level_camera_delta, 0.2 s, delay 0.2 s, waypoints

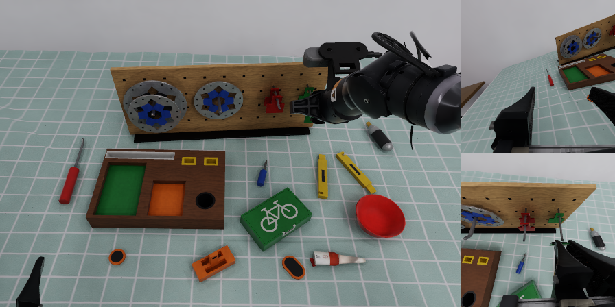R 177 413 442, -6 76 64, 100 0 9, 16. L -281 400 145, -7 25 96, 95 32 -2, 100. Camera 551, 2 78 63, 100 -3 0

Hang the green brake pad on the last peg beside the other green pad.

R499502508499499501484
